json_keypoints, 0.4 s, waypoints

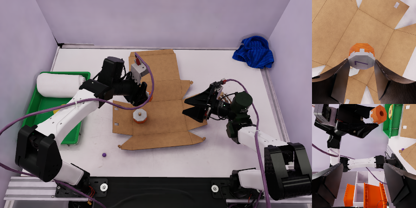R 253 -102 224, 37 93 1, -1 1 -100, 72. L 315 63 193, 38 -74 -56, -83 -54 15, 42. Camera -178 9 943, 52 1 -85, 1 -100 0
{"right": {"points": [208.5, -213.0, 222.8, 253.9, -102.2, 269.9, 253.1, -101.2, 177.5]}, "left": {"points": [269.7, 151.2, 260.4, 289.6, 45.9, 198.2, 340.9, 79.5, 188.6]}}

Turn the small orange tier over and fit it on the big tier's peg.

{"right": {"points": [209.1, -213.1, 220.6, 258.8, -103.8, 266.6, 256.1, -102.8, 174.0]}, "left": {"points": [278.7, 132.8, 261.1, 305.1, 73.6, 159.7, 319.5, 87.3, 157.4]}}
